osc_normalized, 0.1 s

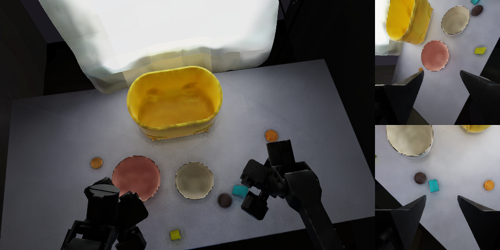R 334 -203 110, 25 18 -95, 77 -64 8, 64. L 298 162 203, 48 -15 -86, -83 -39 -40, 75. Camera 149 20 996, 41 -5 -91, -12 -99 0

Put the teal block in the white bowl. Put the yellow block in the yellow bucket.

[-0.009, 0.019, -0.053, 0.004, 0.038, 0.085, -0.43, -0.038, -0.056, -0.055, 0.087, 0.038, -0.190, -0.64]
